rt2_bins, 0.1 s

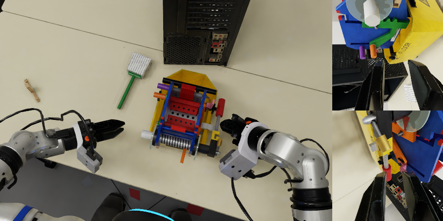R 324 -92 206, 31 53 -79, 8 81 58, 19. L 268 145 147, 57 -78 -26, -24 14 -96, 27. Camera 81 -28 942, 31 10 -95, 30 -96 0

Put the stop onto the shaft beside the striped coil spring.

0 127 126 127 142 129 125 200 128 128 128 128 128 128 172
